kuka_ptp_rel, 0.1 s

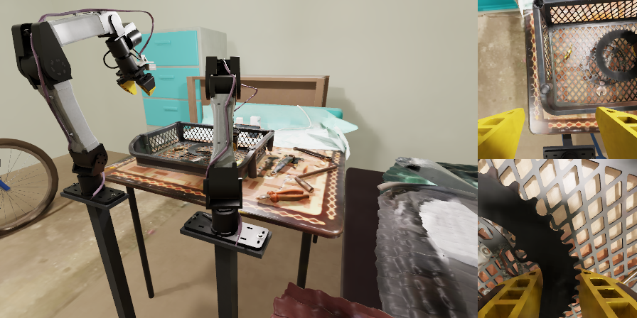R joints 26 130 109 -66 0 8, 408 -37 46, 5 2 -100, 31 -95 -1, 33. L joints 6 77 94 -81 3 8, 280 251 281, 43 -1 -90, -4 -100 -1, 74. Camera -414 -449 373, 85 37 -37, 40 -92 -1

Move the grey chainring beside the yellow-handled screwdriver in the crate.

R: PTP_REL {A1 -0.87, A2 -1.07, A3 0.48, A4 -1.46, A5 0.06, A6 -0.47}
R: GRIP(0.0)
L: PTP_REL {A1 -2.34, A2 0.68, A3 -0.65, A4 0.41, A5 -0.74, A6 -1.70}
L: GRIP(63.8)
